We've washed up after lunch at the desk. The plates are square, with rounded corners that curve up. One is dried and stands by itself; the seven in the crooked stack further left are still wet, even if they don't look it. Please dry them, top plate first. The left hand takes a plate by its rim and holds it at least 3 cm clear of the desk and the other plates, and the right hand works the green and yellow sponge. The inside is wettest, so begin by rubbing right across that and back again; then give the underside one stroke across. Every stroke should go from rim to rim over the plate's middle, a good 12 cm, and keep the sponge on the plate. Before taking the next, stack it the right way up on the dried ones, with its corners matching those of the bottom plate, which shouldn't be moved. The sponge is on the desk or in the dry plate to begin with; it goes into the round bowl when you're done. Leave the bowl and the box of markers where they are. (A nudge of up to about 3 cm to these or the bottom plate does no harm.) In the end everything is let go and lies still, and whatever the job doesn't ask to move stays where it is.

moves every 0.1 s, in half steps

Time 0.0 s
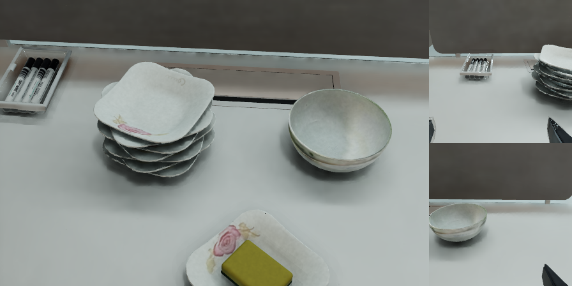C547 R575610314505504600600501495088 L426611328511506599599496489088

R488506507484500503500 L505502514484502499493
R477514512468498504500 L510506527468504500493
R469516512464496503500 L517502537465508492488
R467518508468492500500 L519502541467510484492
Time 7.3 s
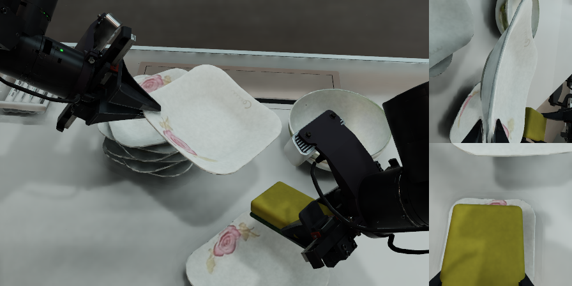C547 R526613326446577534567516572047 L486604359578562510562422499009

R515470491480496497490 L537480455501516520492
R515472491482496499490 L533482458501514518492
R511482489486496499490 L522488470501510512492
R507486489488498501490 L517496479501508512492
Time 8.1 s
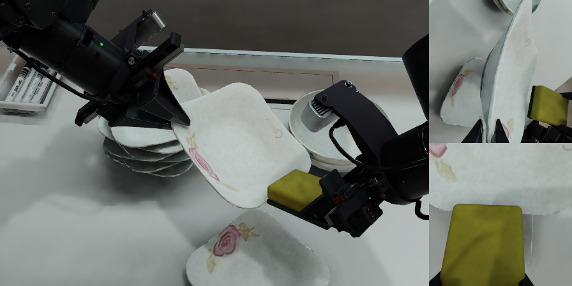C547 R530606326447582523568524570047 L495599349569572502572432490009

R501492492492498503490 L509498489500504506492
R502490494494498502490 L509498491500504506492
R502490494494498502490 L509498489500506506492
R502492494 L506498494500504504492
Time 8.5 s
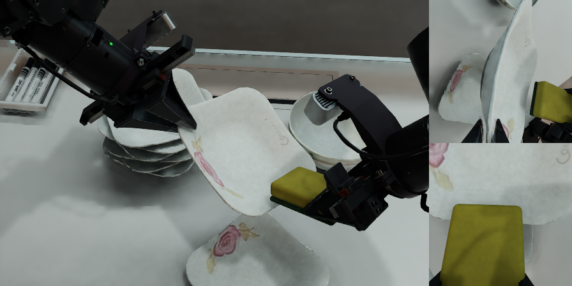C547 R531604325447582521568525569047 L496599347567574500574434488009

R500496494 L502500498
R498498494
R498498494
R498498494
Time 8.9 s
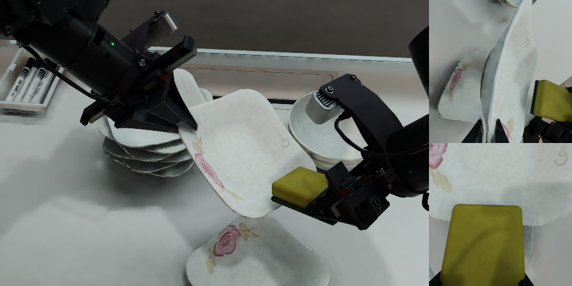C547 R531604325447582521567526569047 L496599346566575500574434488009

R498498494
R498498496
hold
hold
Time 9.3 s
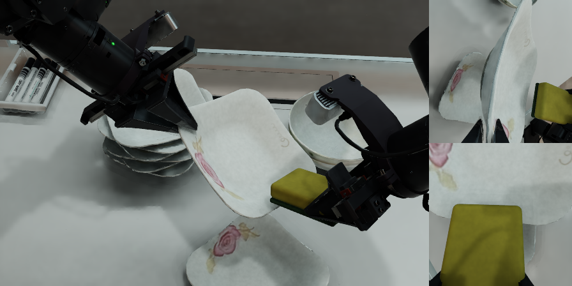C547 R531604325446582520567527570047 L496599346566575500574434487009

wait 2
R500508502495498492490
R498516504493496486490
R500520504495498486490
R500518500497500492490
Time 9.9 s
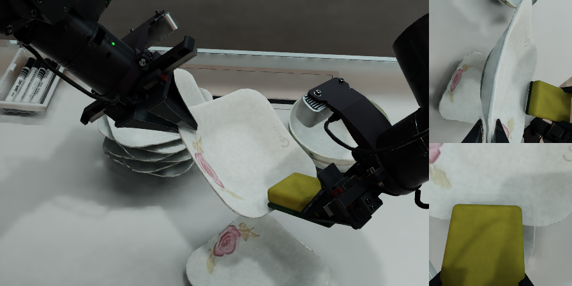C547 R530606325450585516567526570047 L496599347566575500574434487009

R489514511
R478516524
R463512543
R454510553 L504494498
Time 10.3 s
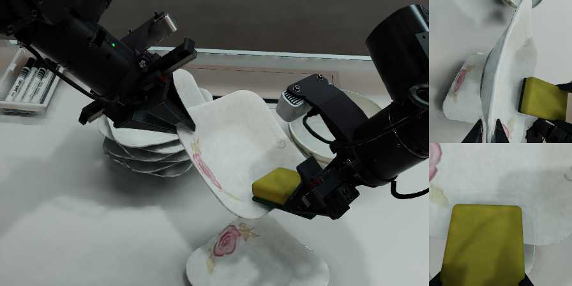C547 R525608330450585515566526570047 L496599347565576500575436487009

R452498558 L506494496
R456484559 L506494496
R471484540 L506494496
R474484536 L504496498
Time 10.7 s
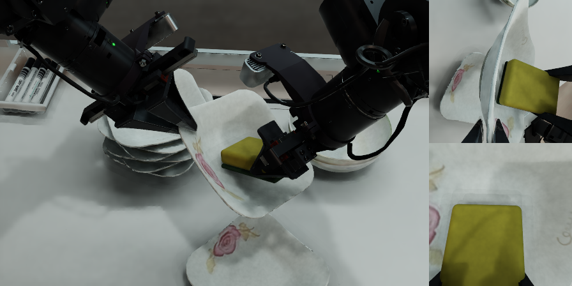C547 R517605340450585516566526570047 L496599347566575500575435487009

R471478544
R474484536
R480474531
R483458537
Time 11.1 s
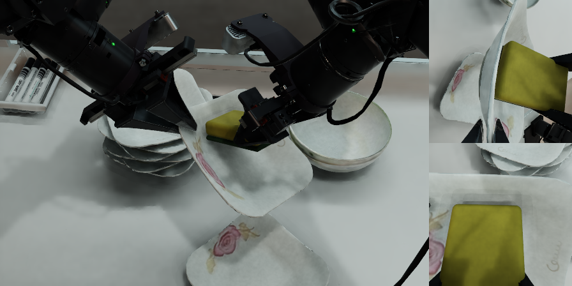C547 R512600348450585516566525570047 L496599347566575500575435487009

R484456533
R490466523
R498500502500502498490
R505528484502502500490
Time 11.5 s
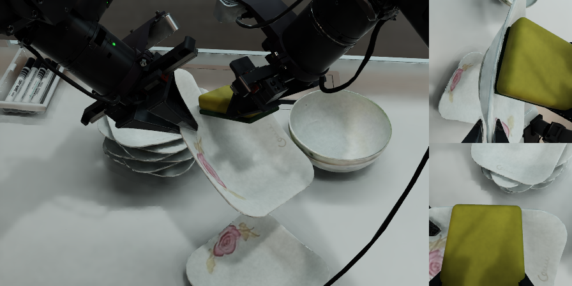C547 R511596351451586516567526570047 L496599346566575499575434488009

R512546469506502504490
R514552465508504505490 L500498504
R507534481508504505490 L502498504
R518520475506502504490 L500498504
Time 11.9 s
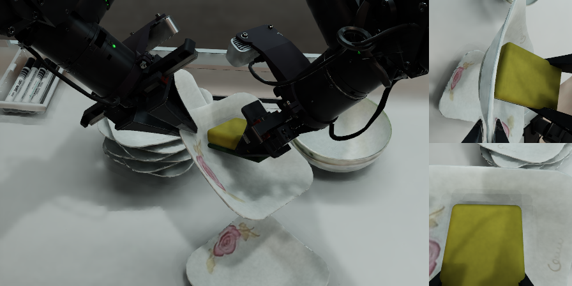C547 R514604345448583520567525570047 L496599346566575499575435488009

R533524458 L500496504
R529522460 L500496504
R529522460 L500496502
R535524453
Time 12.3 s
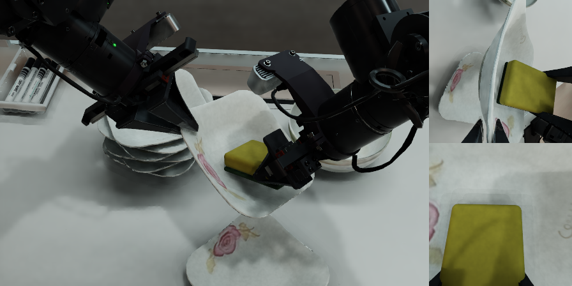C547 R518607338448583520567525570047 L497599346566575499574434487009

R531520460
R537510459
R545502453
R547496451
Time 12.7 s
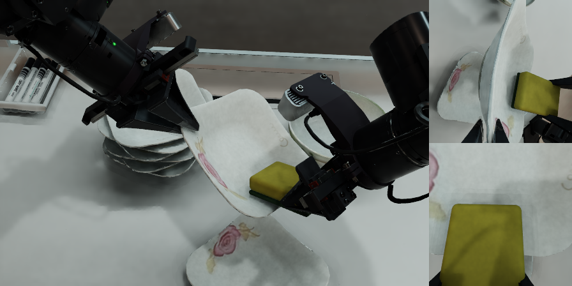C547 R527608330448582521567525570047 L497598346567574499574434487009

R539496459 L496504502
R532486468 L496506502
R530472474 L496504502
R527468486508498499490 L494498500498496500492
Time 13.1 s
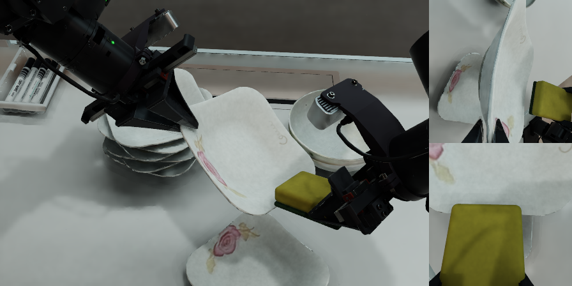C547 R533604324448583521567524570047 L497598347567574500574434487009

R524472496520498501490 L494494500498492496492
R521482507530496502490 L490486501495486492492
R515486515536496503490 L490480503495484490492
R512486523540496503490 L488476503495484486492
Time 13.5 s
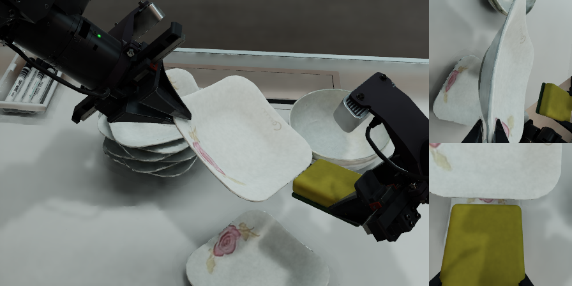C547 R536601324447579532566515574047 L495595347569572504572431493009

R510486529544494505490 L488474503497484484492
R506486534546494505490 L488472505497482482492
R503486536546494505490 L488470505497482482492
R497484538544494505490 L488470505497484480492
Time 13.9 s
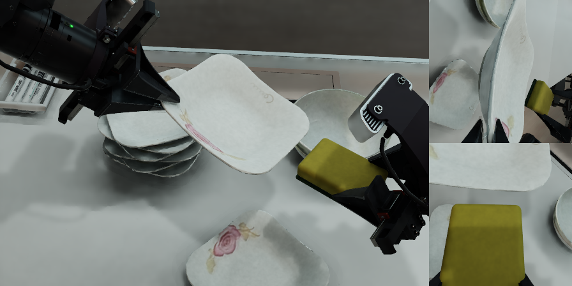C547 R538600329443565550563495578047 L492588348576564513564423502009

R495484540545494507490 L488470505497484480492
R489482543545494509490 L488470505497486480492
R483478545545494511490 L488468505497486480492
R477474546545492513490 L490468505495486480492
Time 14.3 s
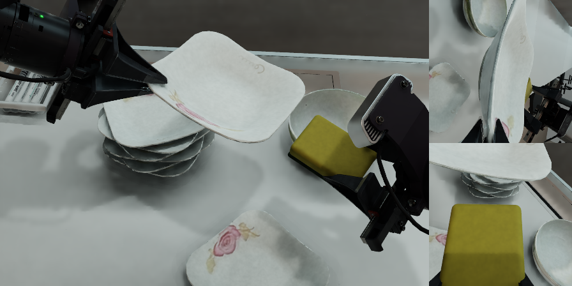C547 R536599336438548562560479577047 L489582348582554519554416509009

R473472548545492515490 L490468505495486480492
R469470546543490517490 L490470505497486480492
R465466545543490519490 L490470505497486480492
R476470530531494514490 L496482504497492486492
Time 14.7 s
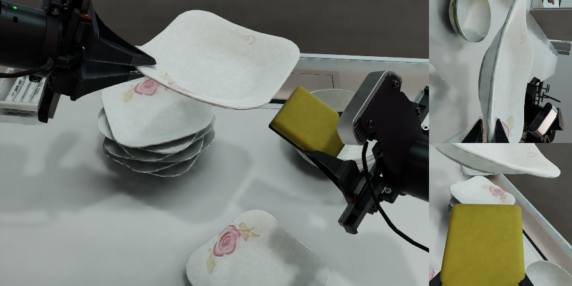C547 R531596344430526567558466574047 L487576348585545525543411516009

R480470523527494514490 L498484506497492488492
R478472524525494516490 L496490506497492490492
R476478524523494516490 L494486506499492490492
R485478515519496511490 L496490506500494494492
